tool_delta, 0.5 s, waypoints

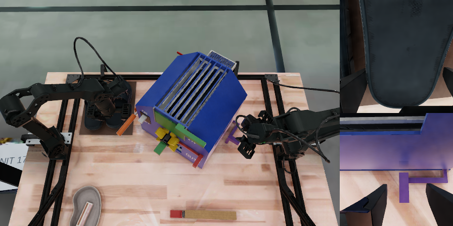R 257 881 330, -45 84 30, 58 1 82, 40. L -245 986 442, 10 99 -2, 99 -10 -4, 79. Camera 1020, -1 90 43, 100 1 0

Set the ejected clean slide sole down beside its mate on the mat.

R500500500500500500501 L485467413500499499501
